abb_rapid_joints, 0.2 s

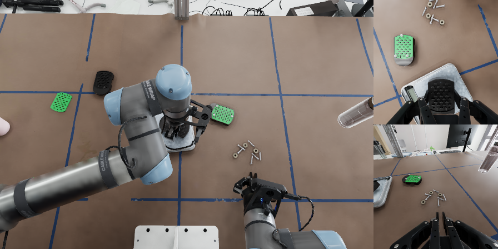R joints -4 -81 116 -101 44 117, 273 -247 44, 68 -18 -71, -25 -97 1, 13. L joints -28 -143 -79 -91 -108 41, 439 2 62, 0 0 -100, -94 35 0, 66. Camera 192 -21 786, 33 -1 -94, 0 -100 1
T_ROB_R: MoveAbsJ [-4.1,-80.6,116.0,-100.7,44.1,116.9], vmax, fine, tool0;
T_ROB_R: g_MoveTo 12.6;
T_ROB_L: MoveAbsJ [-28.3,-143.3,-79.2,-90.8,-108.1,40.6], vmax, fine, tool0;
T_ROB_L: g_MoveTo 65.6;

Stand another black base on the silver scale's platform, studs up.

T_ROB_R: MoveAbsJ [-1.9,-80.6,114.2,-96.7,45.1,113.9], vmax, fine, tool0;
T_ROB_R: g_MoveTo 13.1;
T_ROB_L: MoveAbsJ [-28.2,-143.1,-78.6,-91.6,-108.0,40.4], vmax, fine, tool0;
T_ROB_L: g_MoveTo 50.5;
